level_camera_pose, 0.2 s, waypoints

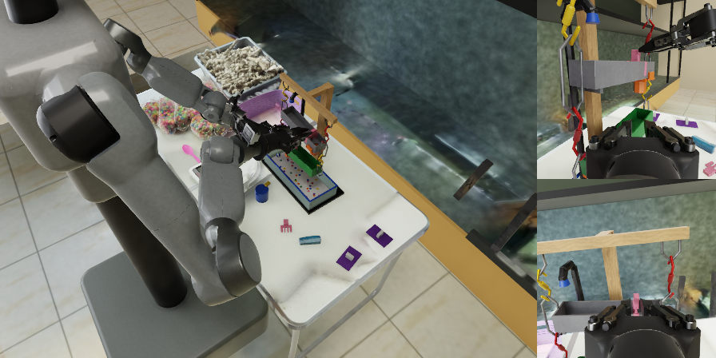R 116 780 821, 79 26 56, 56 9 -83, 17. L 60 890 867, 87 18 -45, -46 0 -89, 21. Camera 1059, 0 77 63, 100 0 0
R529695455579526556556509417017 L515723467587518455454500411021

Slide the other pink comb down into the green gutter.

R523695450577528557558508419017 L515722467587518455454500411020
